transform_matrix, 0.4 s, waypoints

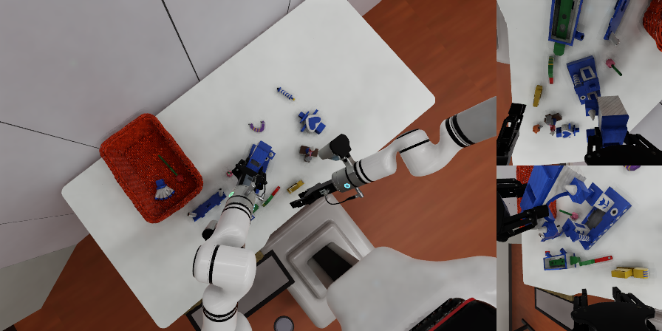R 263 -19 91, 9 67 -74, -2 -74 -67, 47. L 420 35 172, 32 -46 -83, 92 37 15, 36. Camera 381 80 825, 8 -6 -100, -61 -79 0
right matrix: 0.996 -0.018 0.089 0.263 -0.073 -0.739 0.669 -0.019 0.053 -0.673 -0.738 0.091; gripper: 0.047
left matrix: -0.234 0.919 0.318 0.420 0.811 0.365 -0.457 0.035 -0.536 0.151 -0.830 0.172; gripper: 0.036

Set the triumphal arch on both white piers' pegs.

right matrix: 0.996 -0.018 0.088 0.263 -0.072 -0.740 0.669 -0.020 0.053 -0.673 -0.738 0.091
left matrix: -0.457 0.844 0.280 0.420 0.731 0.536 -0.422 0.037 -0.506 0.012 -0.862 0.155; gripper: 0.000
